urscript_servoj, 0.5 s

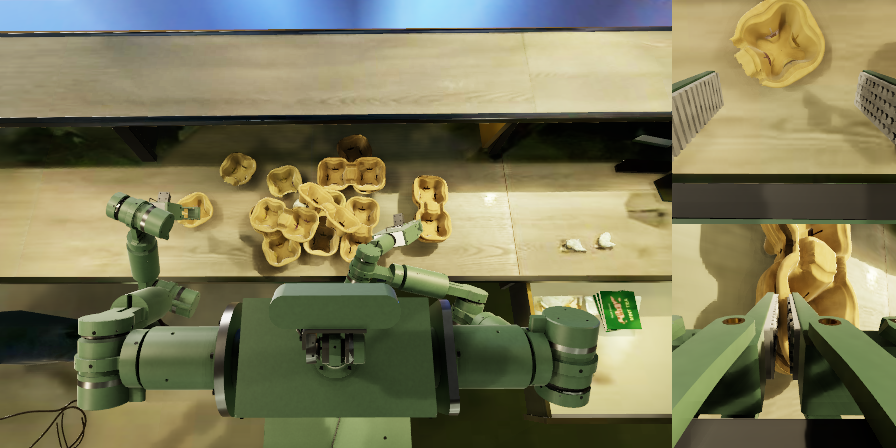R joints 123 -104 17 86 -14 -127 -126, 398 -240 81, 48 -48 -73, -2 -84 54, 6. L joints -109 -87 109 -139 -5 139 -23, 400 434 161, 32 0 -95, -1 -100 0, 85. Camera -40 -5 1270, 35 0 -94, 0 -100 -1
servoj([2.1526, -1.8201, 0.2897, 1.4932, -0.2364, -2.2113, -2.2074]) # right
rq_move(236) # right
servoj([-1.9013, -1.5124, 1.8992, -2.4305, -0.0903, 2.4184, -0.3936]) # left
rq_move(0) # left

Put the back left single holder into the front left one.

servoj([2.1705, -1.8777, 0.2833, 1.5273, -0.2449, -2.3057, -2.2217]) # right
rq_move(188) # right
